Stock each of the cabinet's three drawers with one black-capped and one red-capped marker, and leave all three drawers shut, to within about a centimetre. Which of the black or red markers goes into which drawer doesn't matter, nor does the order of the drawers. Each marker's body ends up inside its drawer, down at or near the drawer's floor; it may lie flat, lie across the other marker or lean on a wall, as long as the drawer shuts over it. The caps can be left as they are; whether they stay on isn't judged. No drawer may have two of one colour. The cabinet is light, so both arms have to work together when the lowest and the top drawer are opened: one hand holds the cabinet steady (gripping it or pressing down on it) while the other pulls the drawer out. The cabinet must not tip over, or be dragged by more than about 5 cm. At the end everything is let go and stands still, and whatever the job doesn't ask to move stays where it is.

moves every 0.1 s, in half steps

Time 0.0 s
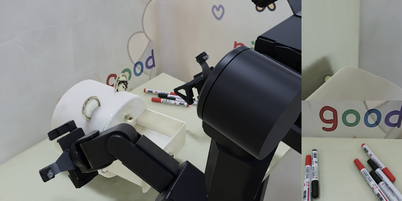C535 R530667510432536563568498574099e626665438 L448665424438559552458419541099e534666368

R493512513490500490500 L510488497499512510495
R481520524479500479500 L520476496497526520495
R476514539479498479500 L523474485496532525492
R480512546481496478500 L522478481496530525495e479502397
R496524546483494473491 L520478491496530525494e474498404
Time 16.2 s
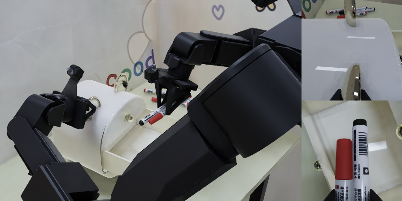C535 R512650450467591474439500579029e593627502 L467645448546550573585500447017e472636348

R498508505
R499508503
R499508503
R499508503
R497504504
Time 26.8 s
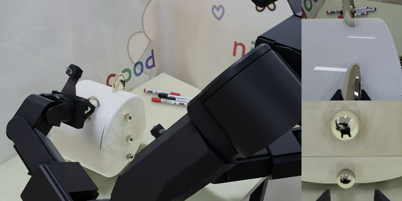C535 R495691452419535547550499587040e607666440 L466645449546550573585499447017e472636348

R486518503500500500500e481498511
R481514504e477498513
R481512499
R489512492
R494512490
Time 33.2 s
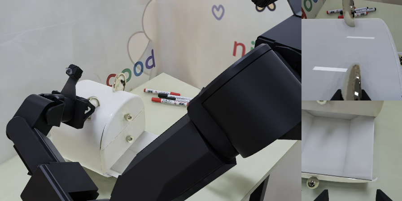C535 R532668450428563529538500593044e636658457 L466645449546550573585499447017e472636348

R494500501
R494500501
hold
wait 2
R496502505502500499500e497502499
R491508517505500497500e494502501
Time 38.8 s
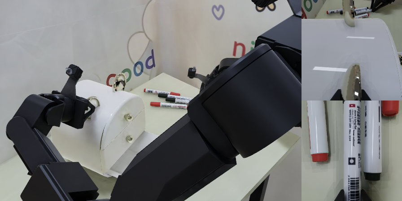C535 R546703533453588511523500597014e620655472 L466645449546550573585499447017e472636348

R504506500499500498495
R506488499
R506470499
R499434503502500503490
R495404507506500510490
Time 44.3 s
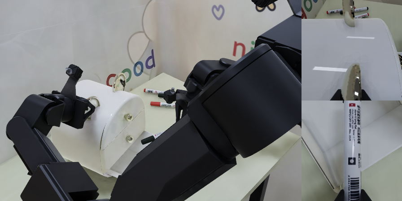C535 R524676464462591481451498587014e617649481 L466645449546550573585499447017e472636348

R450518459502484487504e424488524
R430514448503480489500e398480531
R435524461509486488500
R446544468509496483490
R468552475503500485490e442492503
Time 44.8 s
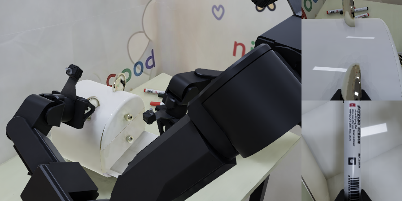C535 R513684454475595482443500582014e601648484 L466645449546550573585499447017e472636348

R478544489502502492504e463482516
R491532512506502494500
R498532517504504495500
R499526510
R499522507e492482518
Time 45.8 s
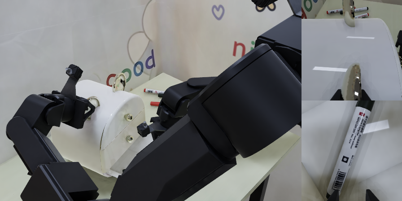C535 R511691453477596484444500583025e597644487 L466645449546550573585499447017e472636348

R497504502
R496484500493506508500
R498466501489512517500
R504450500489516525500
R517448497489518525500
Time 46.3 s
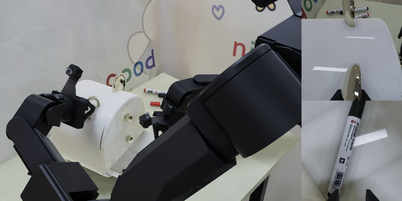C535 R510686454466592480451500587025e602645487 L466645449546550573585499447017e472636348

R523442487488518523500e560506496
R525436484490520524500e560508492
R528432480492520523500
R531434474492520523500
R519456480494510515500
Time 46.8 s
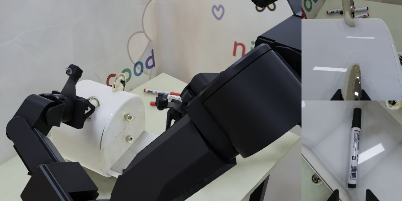C535 R516674449448583481467501595025e614648483 L466645449546550573585499447017e472636348

R510476492499502507500
R501490506
R500492509
R499492507
R499492507
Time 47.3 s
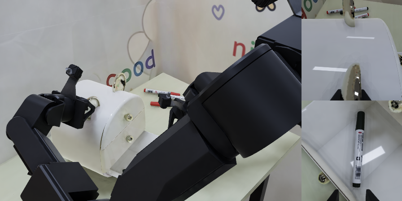C535 R517672449446582481468501595025e616649482 L466645449546550573585499447017e472636348

R501494506
R500496504
hold
hold
hold
R494500515500502500500e500500500
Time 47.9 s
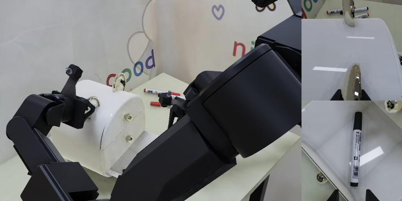C535 R517671450446582482469500595025e616649483 L466645449546550573585499447017e472636348

R484504553504510500500e497500499
R472512605509520500500e496500500
R465522659512530498500e492502498
R470522697510538494500e486502499
R485522715506542494500e482504496
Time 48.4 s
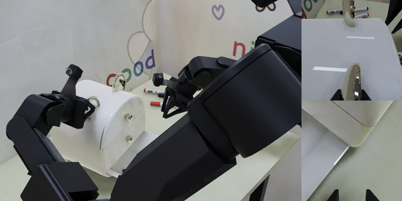C535 R513673484445583502488490599025e617648483 L466645449546550573585499447017e472636348

R506526712501542493500e478508494
R532536697493542492500e479508491
R548544672487540493500e479508491
R553548636483534494500e478510489
R548548599479528496500e478508489
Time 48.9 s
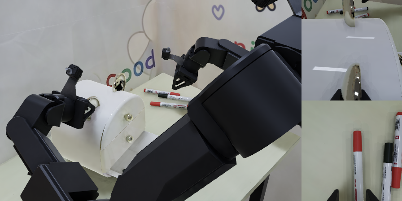C535 R524680528452586515518493598025e614650482 L466645448546550573585499447017e472636348

R534542561479520500500e479508491
R518532529487512501500e484506493
R499520503491504500500e487506493
R487510489
R484506488
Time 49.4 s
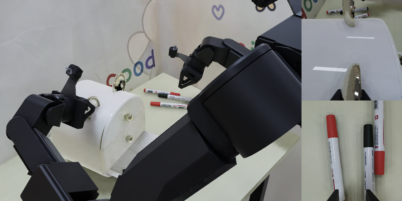C535 R530684535454588513526499597025e613650481 L466645448546550573585499447017e472636348

R488506491
R488506491
R489504492
R494502497
hold
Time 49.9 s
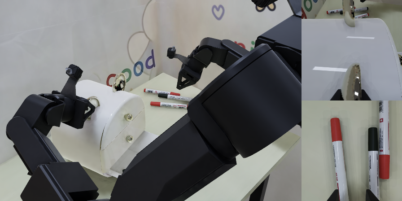C535 R528684534453587512525500597025e611650481 L466645448546550573585499447017e472636348

hold
hold
R490526490498492488509
R479552479495482475509
R475568475495482478510
R480572477495488482506
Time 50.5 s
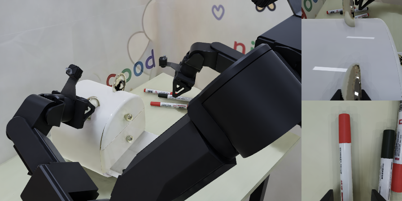C535 R524693531463592507516499599036e606648484 L466645448546550573585499447017e472636348

R498566485495494487500
R502554492496496493500
R501536497
R501528497
R501520497
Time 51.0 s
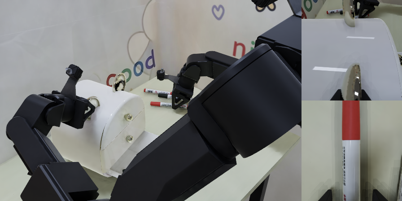C535 R524703530466594504515501599037e604647485 L466645448546550573585499447017e472636348

R500516496
R500512496
R500512496
R500512496501500497471
R502512495501500497471
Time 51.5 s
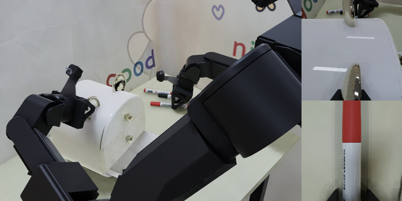C535 R524704531465594505514500599019e603647485 L466645448546550573585499447017e472636348

R502510492499500498484
R505510493499500498495
R503508494499500498495
R503508494499500498495
R502490495
R502472492
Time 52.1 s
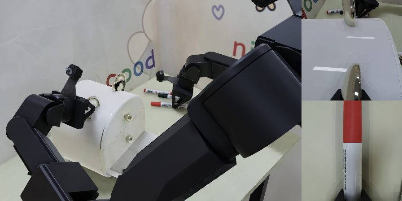C535 R524703530467594504514501599014e604647485 L466645449546550573585499447017e472636348

R503440496502500508490
R502412499505498518490
R509402504508500523504
R516402507508500527500
R523440512509500516490
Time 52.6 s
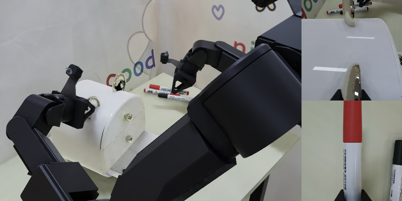C535 R523684528452588504514503599014e608650481 L466645449546550573585499447017e472636348

R522476515508502502490
R513496507503500498504
R511498503
R509498504502500499490
R509498504
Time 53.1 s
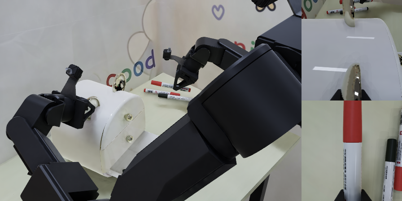C535 R524683529452587505514502599014e610650481 L466645449546550573585499447017e472636348

R509498504502500499504
R509498504
R506500503502500499490
hold
R500500500501500502504
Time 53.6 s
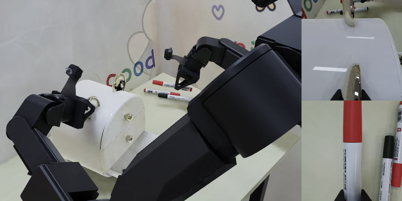C535 R525683529452588506514501599014e611650482 L466645449546550573585499447017e472636348

hold
R500500500500500500490
hold
R499498503500502500504
R502488474500494500500
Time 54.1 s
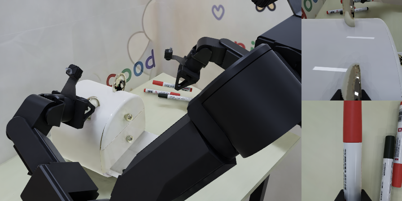C535 R526683528452588506513501599014e611650481 L466645449546550573585499447017e472636348

R503478443500486500490
R497480449500490504490
R495482446500490504504
R495474434499486503500e525502495
R493470422499482503490e530498497
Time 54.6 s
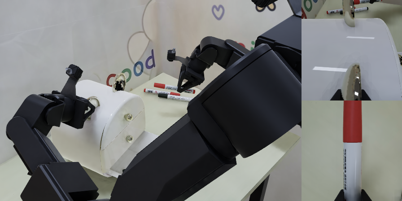C535 R527677515451587500503502600014e616652478 L466645449546550573585499447017e472636348

R499484445503484498490
R501484453503488501504
R501480436500486500500e525490509
R500476418500482500490e531486515
R505484447505484497490
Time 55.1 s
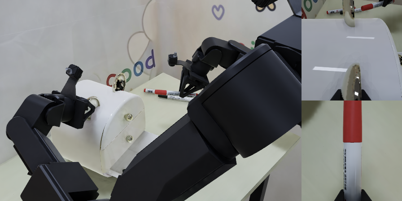C535 R527672502451587496492500600014e622650479 L466645449546550573585499447017e472636348

R497486445502486499504
R493488430499484498500e510486517
R490484412498478501490e511480524
R500490443503482496490
R490488449501486497504
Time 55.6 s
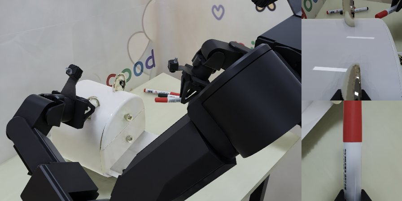C535 R527669489454588491480500598014e624648482 L466645449546550573585499447017e472636348

R483492432501482497500e484484525
R475490413501476497490e476480532
R485488444505480497490
R477494455503484498504
R470506441503480494500e453484526
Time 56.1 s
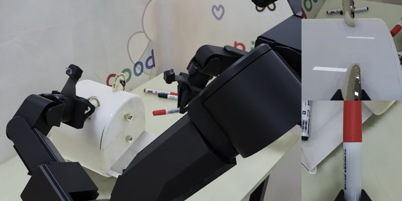C535 R524669475460591486467500594014e620645486 L466645448546550573585499447017e472636348

R457506423503476494490e435482532
R469502449504482495490
R467510452502484495504
R457520444504480491500e426486516
R441524432503478489490e405480519
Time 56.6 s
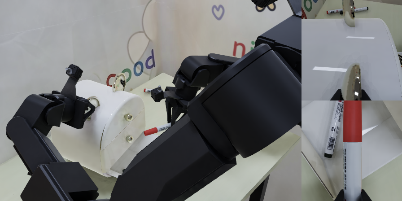C535 R517672461468593484451498587014e607642490 L466645448546550573585499447017e472636348

R461516460504484491490
R463524459501490490504
R464536451504488486500e423484502
R449538437506484485490e402476502
R458546457511498483490
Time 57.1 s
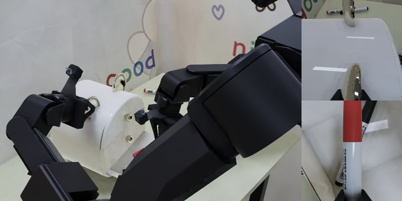C535 R508679451478597486443499582014e591639492 L466645448546550573585499447017e472636348

R469564469512518480504
R488568475508518482500e453504478
R499562478503512485490e466494492
R502542495504502491490
R490526503503502498504
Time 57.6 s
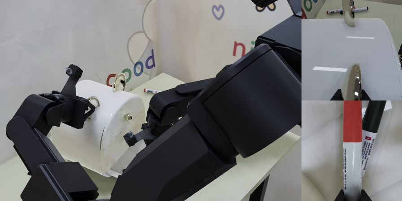C535 R507692448488599492453501588014e583640488 L466645448546550573585499447017e472636348

R490518499
R492518493e474478510
R491512491499498498514e474478510
R495504498503494498512
R500506496501500497509
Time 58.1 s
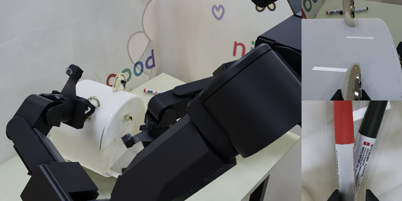C535 R505693448487599493453500588025e580637490 L466645448546550573585500447017e472636348

R499506494
R499506494
R499506494
R498484492496510509500
R500460491491520521500
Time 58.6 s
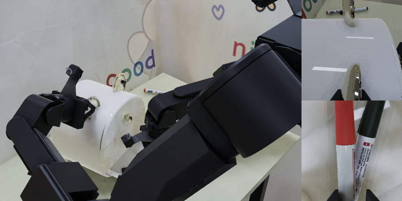C535 R505692448484598493458500591025e582638490 L466645448546550573585500447017e472636348

R510442485489522529500
R520438496489524529500e560506517
R523438496491526528500e558504514
R526438493493524529500
R531442478491524530500
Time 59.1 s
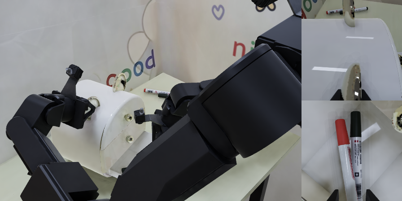C535 R508679446458591494482498598025e593641490 L466645448546550573585500447017e472636348

R534442483491524528500
R521458493494512517500
R510478501498504508500
R502492508
R502494508
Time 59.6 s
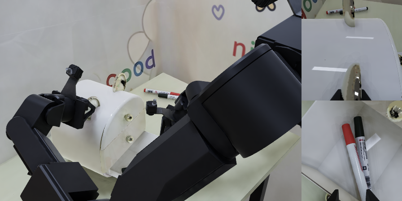C535 R511674444449586494489500599025e600645487 L466645448546550573585500447017e472636348

R504494507
R504494507
R504496507
R502498503
hold
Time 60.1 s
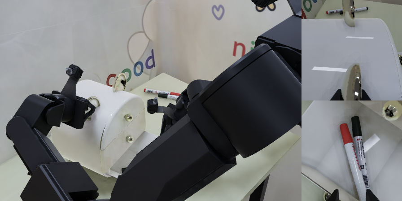C535 R511673444449586495490500600025e602645487 L466645448546550573585500447017e472636348

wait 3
R515514489501510511506
R528530480502522524506
R551550456496522521508
R552552453497522520506
R539540460501522522508
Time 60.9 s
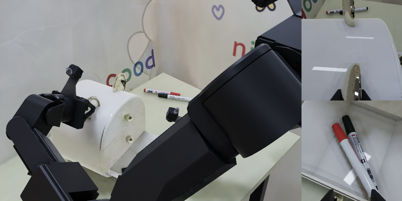C535 R517679442430571511513497599035e614654475 L466645448546550573585500447017e472636348

R536542462501522522506
R529546461501522522507
R524552461500522521500
R511548462503522521500
R506544469505524522500
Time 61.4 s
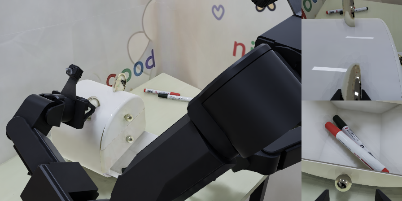C535 R523685437419549531535499594042e626660457 L466645448546550573585500447017e472636348

R494544476507524521500
R487544484509524520500
R469540497505518513500
R457538506500512504500e464514456
R444520522
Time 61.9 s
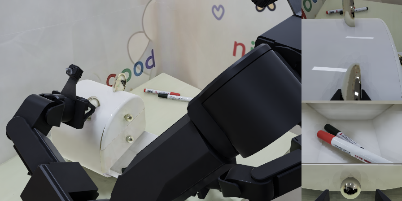C535 R519692436418534546549500587042e623665443 L466645448546550573585500447017e472636348

R437512531
R425502537
R419498540
R435498532
R437498531
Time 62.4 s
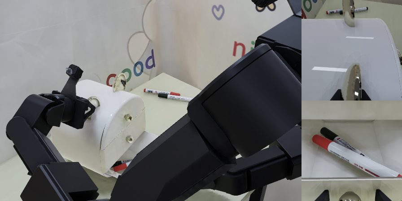C535 R505693444419534547550500587042e612665446 L466645448546550573585500447017e472636348

R431502532
R436500529
R438498528
R441502526
R441500526e453496501
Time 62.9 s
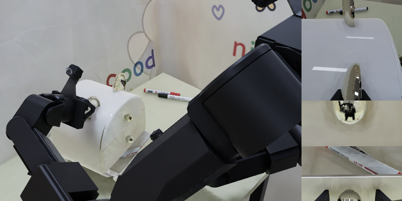C535 R493693451419534547550500587042e602665449 L466645448546550573585500447017e472636348

R448498522e458496498
R462498514
R466498510
R473498508
R475498505
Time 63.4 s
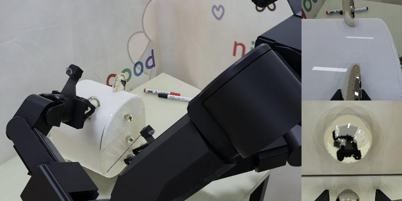C535 R487693455419534547550500586042e597664450 L466645448546550573585500447017e472636348

R480498502
R484498500
R500478491
R516456480
R529418470
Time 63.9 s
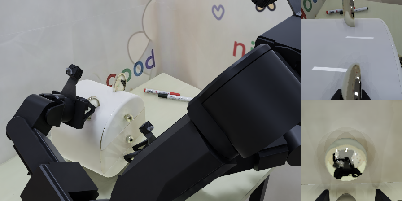C535 R488688454420535548552499586042e597664450 L466645448546550573585500447017e472636348

R539408460499494503500
R532402471
R516390480498496505500
R502386483499496510500
R498384492500496509500
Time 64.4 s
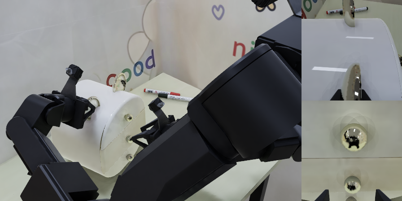C535 R494666450420537547551500586042e599663453 L466645448546550573585500447017e472636348

R486418503501496506500
R471444509501496506500e471492509
R479478507e482498501
R491488505
R493494495
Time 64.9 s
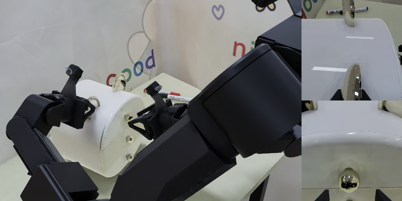C535 R492657452419535547550500586042e595662456 L466645448546550573585500447017e472636348

R493494495
R493494495
R493494495
R494496497
R496498497
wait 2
R489502504500500500496
